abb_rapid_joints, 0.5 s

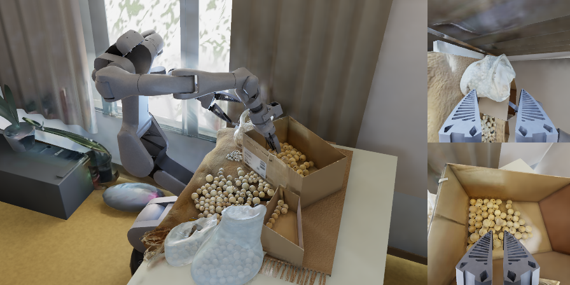R joints 18 -7 -111 -73 122 -51 -23, 598 112 117, 35 22 -91, 75 -65 13, 29. L joints 154 -17 -14 -164 -97 20 25, 359 268 174, 93 1 -37, 37 -2 93, 119. Camera 880 -1466 1232, -28 78 -56, 94 34 0
T_ROB_R: MoveAbsJ [18.3,-6.7,-111.2,-72.9,122.2,-51.2,-22.7], vmax, fine, tool0;
T_ROB_R: g_MoveTo 28.8;
T_ROB_L: MoveAbsJ [153.8,-16.8,-14.0,-163.5,-97.0,19.8,24.9], vmax, fine, tool0;
T_ROB_L: g_MoveTo 119.2;

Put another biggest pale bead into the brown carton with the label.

T_ROB_R: MoveAbsJ [30.8,-12.1,-109.7,-78.9,108.6,-66.8,1.1], vmax, fine, tool0;
T_ROB_R: g_MoveTo 30.8;
